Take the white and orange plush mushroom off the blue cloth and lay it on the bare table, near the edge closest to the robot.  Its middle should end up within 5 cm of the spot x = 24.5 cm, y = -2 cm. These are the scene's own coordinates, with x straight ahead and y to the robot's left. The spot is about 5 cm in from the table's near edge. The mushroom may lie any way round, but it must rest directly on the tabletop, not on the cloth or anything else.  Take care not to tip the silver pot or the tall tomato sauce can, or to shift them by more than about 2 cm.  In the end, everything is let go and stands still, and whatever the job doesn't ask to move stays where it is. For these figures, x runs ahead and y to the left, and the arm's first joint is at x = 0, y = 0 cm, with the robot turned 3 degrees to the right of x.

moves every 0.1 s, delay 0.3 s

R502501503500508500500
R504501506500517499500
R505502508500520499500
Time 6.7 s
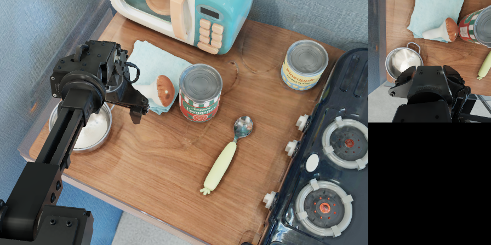C568 R478671323500600500404500527056

R505502508501520500500
R506502508500520500500
R507502508500520499500
R505503507500520500500
R505503506500521500500
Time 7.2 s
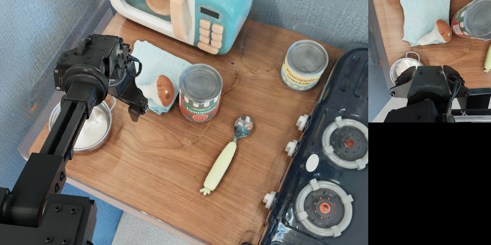C568 R479671327500600500414500552056

R506503507500521500500
R506503507499520500500
R506502507499521500500
R505502506499521500500
R505502506500520500500
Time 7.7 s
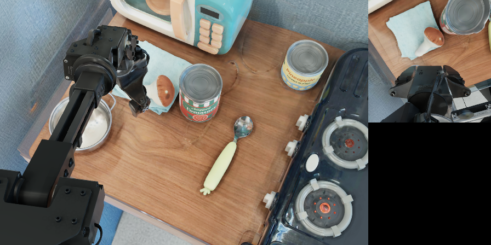C568 R481673331500600501438499579056

R505502507500520500500
R505503506499521500500
R505503506499521500500
R505502506499519500500
R505502506499518500500
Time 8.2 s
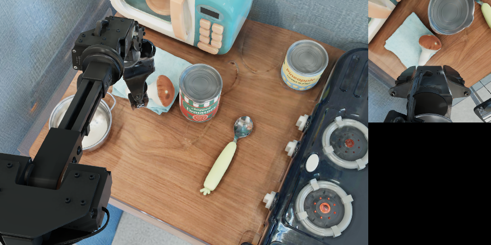C568 R483674335501600502470498595056

R504501504499513500500
R504502503499513500500
R504501504500517500500
R504501503500514500500
R503500501499506501500
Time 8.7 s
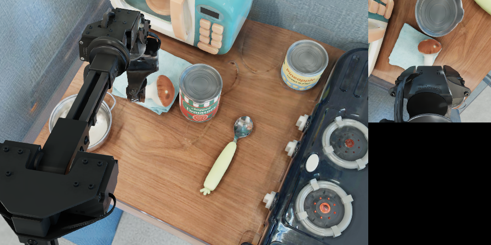C568 R484675338501600501499499600056

hold
hold
R501500498
R501499498
hold
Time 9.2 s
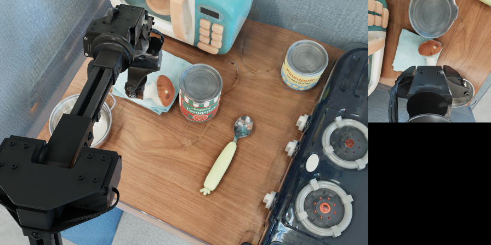C568 R485675340500600501512499599056

R501510498
R500519498
R500516499
R499515499
R499515501
R499514501501500499500
R499513500
R499511500
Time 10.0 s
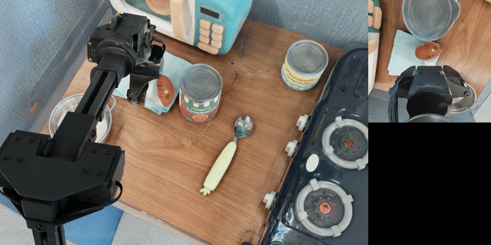C568 R485680339500600500513500599056

R499510500
R500510500
R500507501
R500506501501500499494
R500506501501500499494
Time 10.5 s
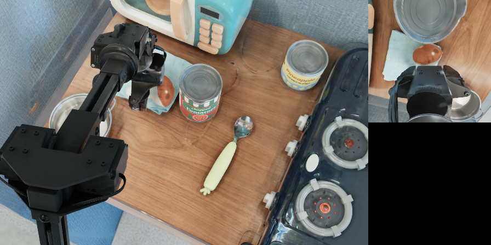C568 R485685338500600499513501599056

R499505501501500499488
R499504500501500500488
R500502501501500500488
R500502501501500499488
R500501501501500499488
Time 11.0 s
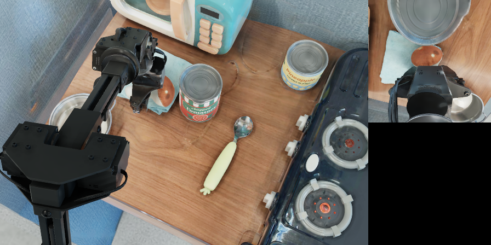C568 R485688338500600499514501599045

R500501501501500499488
R500501500500500500488
R499501500500500500489
R500501500500500500493
hold
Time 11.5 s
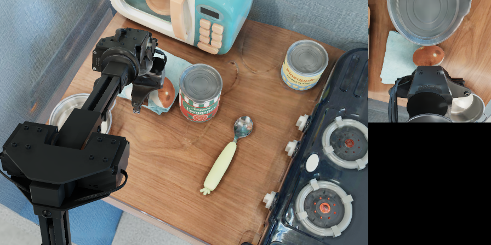C568 R485688339500600500514500599023

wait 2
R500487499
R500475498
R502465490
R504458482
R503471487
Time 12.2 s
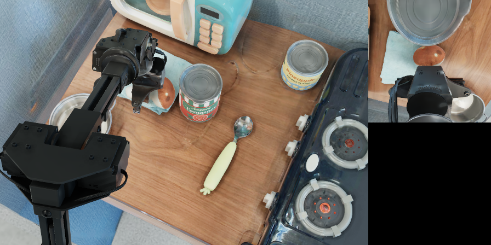C568 R485686338500600500514500599015

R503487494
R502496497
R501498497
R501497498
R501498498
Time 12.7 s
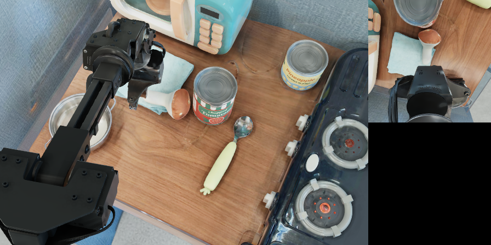C568 R486675335500600503515497599014

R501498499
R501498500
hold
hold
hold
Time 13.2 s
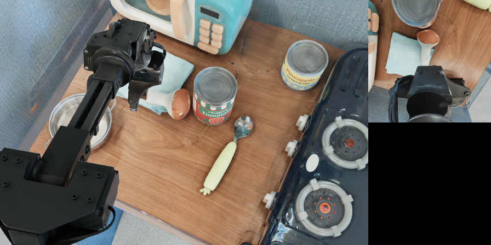C568 R486675334500600501515499599014

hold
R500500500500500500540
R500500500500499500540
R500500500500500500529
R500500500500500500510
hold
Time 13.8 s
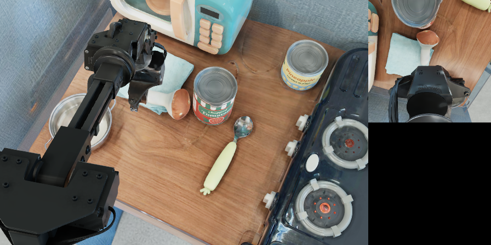C568 R486675334500600501514499599037

hold
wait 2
R506502503500507500500
R512503506501514499500
R514508506500517499500
R512514506500517500500
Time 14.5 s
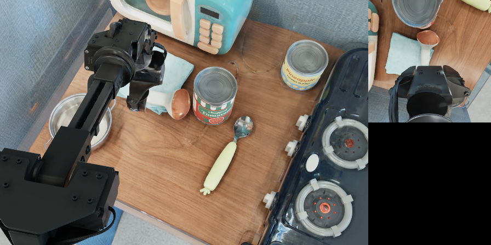C568 R486675334500600501515499599056

R508520504500510500500
R504522502500503500500
R502520502
R501517502
R501514502
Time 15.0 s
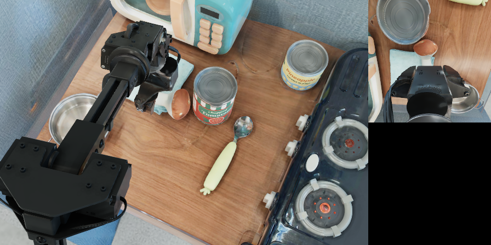C568 R491679335500600499536501593056

R501513501
R500511501
R500511501
R501509500
R501509500500501500494
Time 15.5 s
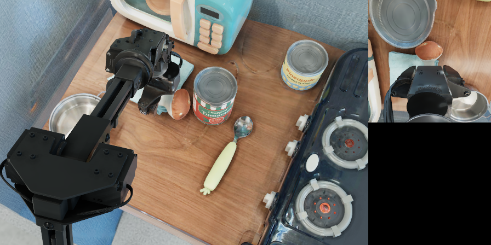C568 R491685336500600500536500593056

R500509501501501500494
R500508501501501500488
R500505500500500500488
R500504500500500500488
R500503501500501500488
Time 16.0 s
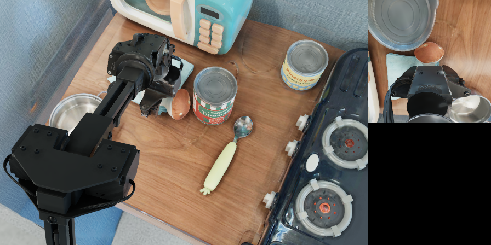C568 R491687336500600500536499593049

R500503501500501500488
R500503501500500500488
R500503500500500500488
R500501501501500500490
R501500501501500500494
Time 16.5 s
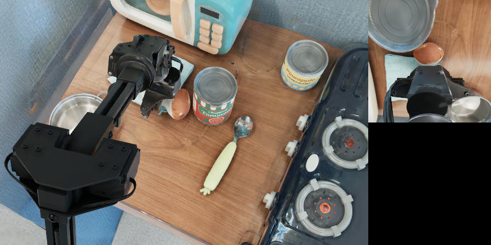C568 R491688336500600500537500593027

hold
hold
hold
R500488499
R500475497
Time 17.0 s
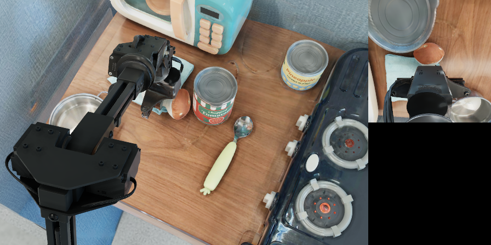C568 R492688336500600500537499593016

R500465489
R500458481
R500472486
R500487495
R500497498
R500498497
R499499497
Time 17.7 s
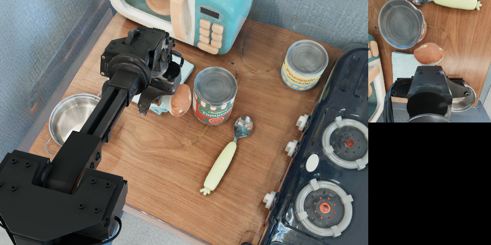C568 R492675333501600503538497592016

R499499498
hold
hold
hold
hold
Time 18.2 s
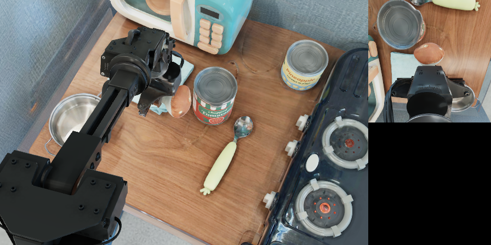C568 R492675332501600502538498593016

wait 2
R501502486499504499500
R501504472499508498500
R502504465499511497500
R504503466500511496500
R504501470500510496500
R503505471500510496500
R504507472501510496500
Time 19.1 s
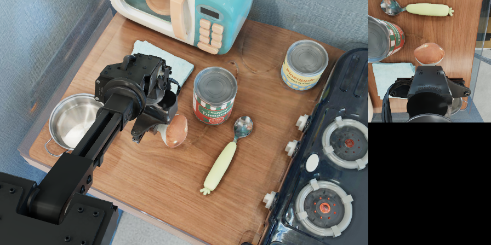C568 R491677319501600496547503588016

R503508473501509497500
R503505483501506498500
R503508492501503498500
R503513497502502498500
R502515497
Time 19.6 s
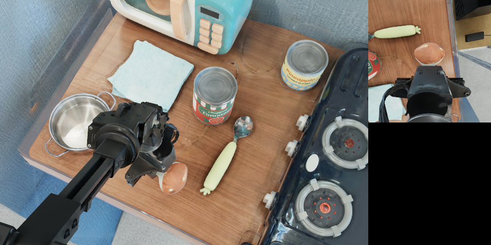C568 R491680304505600493560503580016

R501513497500502499500
R501511497
R501510498
R501510499
R502510498500502499500
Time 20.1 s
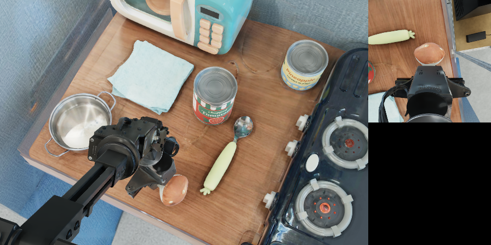C568 R492685302506600494562501578016

R502509498
R502507500
R502504500
R501503501
R501502502
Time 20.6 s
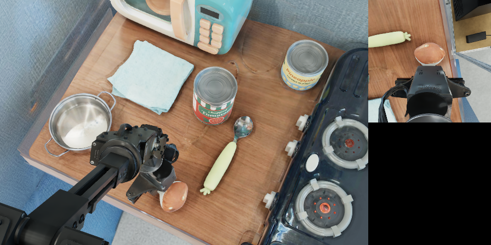C568 R492688300507600493563501578016

R502502502
R502502501
hold
hold
hold
hold
